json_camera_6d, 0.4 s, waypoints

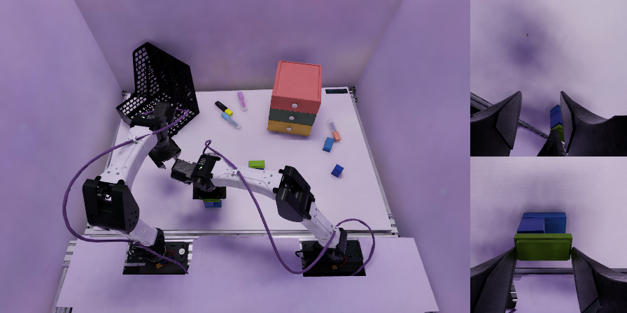R -85 141 937, 2 19 98, 100 -2 -2, 62. L -241 18 936, -20 30 93, 74 -58 34, 43. Camera 952, -2 -52 -86
{"right": {"position": [-0.085, 0.141, 0.937], "rotation": [-0.013, -0.981, 0.194, 1.000, -0.017, -0.019], "gripper": 0.062}, "left": {"position": [-0.241, 0.018, 0.936], "rotation": [-0.639, -0.761, 0.107, 0.743, -0.576, 0.340], "gripper": 0.043}}

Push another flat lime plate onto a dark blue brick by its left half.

{"right": {"position": [-0.064, 0.160, 0.954], "rotation": [-0.062, -0.968, 0.244, 0.990, -0.091, -0.112], "gripper": 0.048}, "left": {"position": [-0.241, 0.018, 0.936], "rotation": [-0.640, -0.761, 0.107, 0.743, -0.576, 0.340], "gripper": 0.044}}
